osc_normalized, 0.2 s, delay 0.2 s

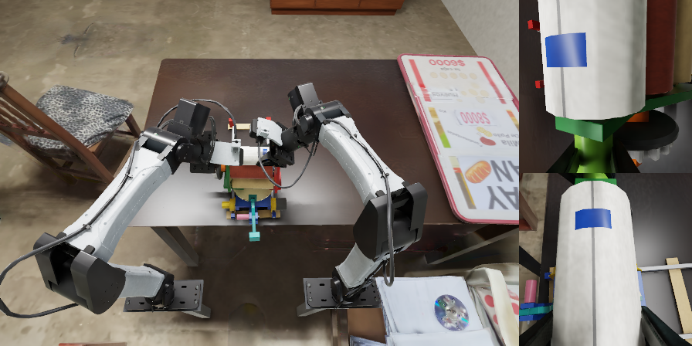R 322 -23 231, 6 70 -71, 100 -3 5, 50. L 324 95 231, 48 -30 -83, -86 3 -51, 20. Camera -98 -2 843, 51 -2 -86, -2 -100 2

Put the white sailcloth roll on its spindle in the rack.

[0.003, 0.003, -0.003, 0.010, 0.001, 0.000, -0.51, 0.000, 0.000, 0.000, 0.000, 0.000, 0.000, 1.00]
